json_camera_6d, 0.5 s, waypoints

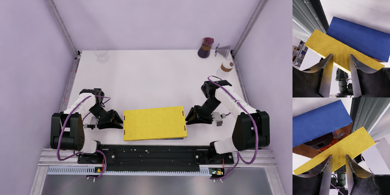R 219 123 890, -38 73 57, -3 60 -80, 23. L -138 148 924, 48 67 56, 1 -65 76, 30. Camera 966, -2 -49 -87
{"right": {"position": [0.219, 0.123, 0.890], "rotation": [0.923, 0.323, 0.211, -0.029, 0.603, -0.798], "gripper": 0.023}, "left": {"position": [-0.138, 0.148, 0.924], "rotation": [-0.876, 0.360, 0.320, 0.014, -0.645, 0.764], "gripper": 0.030}}

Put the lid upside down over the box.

{"right": {"position": [0.227, 0.106, 0.892], "rotation": [0.888, 0.375, 0.267, 0.005, 0.572, -0.820], "gripper": 0.023}, "left": {"position": [-0.100, 0.119, 0.911], "rotation": [-0.818, 0.461, 0.344, 0.005, -0.592, 0.806], "gripper": 0.030}}
